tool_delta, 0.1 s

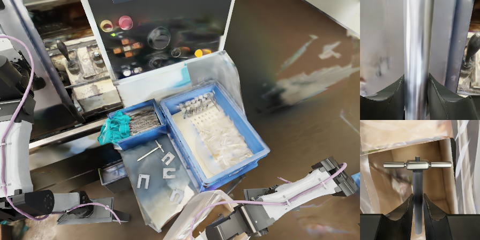R 127 849 -15, -38 88 -29, -57 2 82, 13. L -541 532 484, -52 11 85, 85 12 51, 26. Camera 1068, 0 89 46, 100 0 0

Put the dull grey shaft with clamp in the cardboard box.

R494498506499514490487 L502554492489501493474
